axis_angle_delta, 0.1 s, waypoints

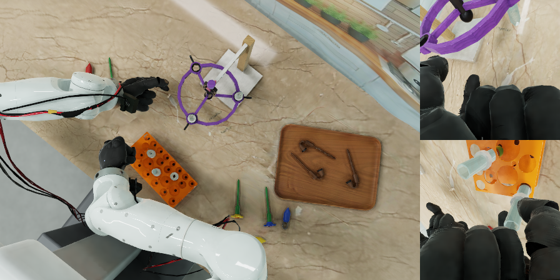R 282 111 103, 5 -9 -99, -74 -67 2, 13, tips -23 -120 186, -7 -145 193, -24 -119 109, -11 -114 98, 0 -120 88. L 498 135 103, 71 -71 -5, -6 2 -100, 30, tips -44 132 201, -34 165 195, -32 128 106, -16 126 95, -5 130 83. Camera 352 -123 1292, 9 6 -99, 61 -79 0

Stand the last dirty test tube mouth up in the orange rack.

right position: 0.1 0.1 -0.7; rotation: 0.95 -0.26 0.20 0.2; gripper: 0.0; thumb: 0.0 0.0 0.0; index: 0.0 0.0 0.0
left position: -0.1 0.1 0.0; rotation: 0.32 0.25 -0.92 0.6; gripper: 3.2; thumb: 0.0 0.0 0.0; index: 0.0 0.0 0.0
